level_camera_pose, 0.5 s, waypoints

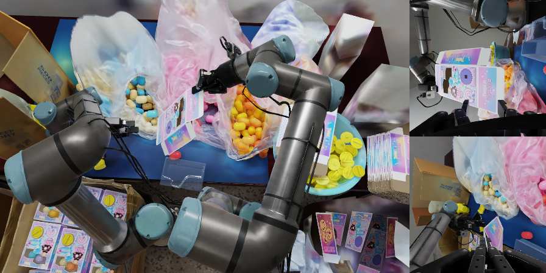R -29 800 486, -76 64 -1, 64 76 0, 2. L -267 994 444, 100 -6 6, 6 100 0, 50. Camera 1209, 0 93 38, 100 0 0
R493700371424564499564576500002 L433749361600494506506600500050

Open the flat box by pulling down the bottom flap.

R493700371424565499565576500001 L441756361599489501511599500050
